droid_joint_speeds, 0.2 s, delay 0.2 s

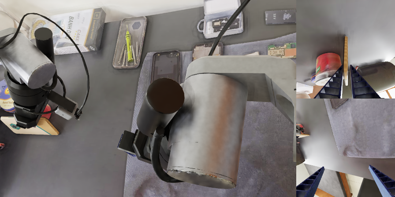R joints -62 -57 64 -128 -68 59 6, 270 -3 165, 11 49 -87, -20 -84 -50, 103. L joints -78 46 -100 -56 81 78 150, 395 407 60, -19 48 -86, -97 4 24, 18. Camera 141 -213 722, 39 38 -84, 11 -92 -37

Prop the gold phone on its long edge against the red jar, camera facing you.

[0.00, 0.00, 0.00, 0.00, 0.00, 0.00, 0.00, 0.00, -0.31, 0.12, 0.07, -0.34, 0.08, 0.33, -0.14, 0.81]
